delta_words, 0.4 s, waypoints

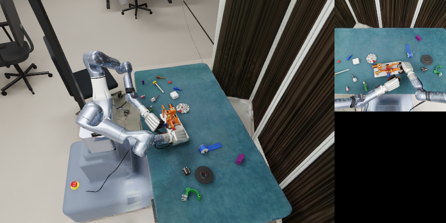R 45 1085 762, -27 61 74, 94 3 33, 43, tips -23 93 113, -39 129 134, -34 77 77, -48 82 64, -65 80 58. L -38 1064 791, 59 80 5, 31 -17 -93, 58, tips -4 89 127, 11 135 149, 13 82 71, 32 78 72, 49 80 66. Camera 1142, -1 75 67, 100 1 0

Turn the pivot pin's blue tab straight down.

R right 0 tipaway 0 open 5t501501499i500499500m500500500 L right 3 up 1 away 1 tipaway 0 open 6t500500500i500499500
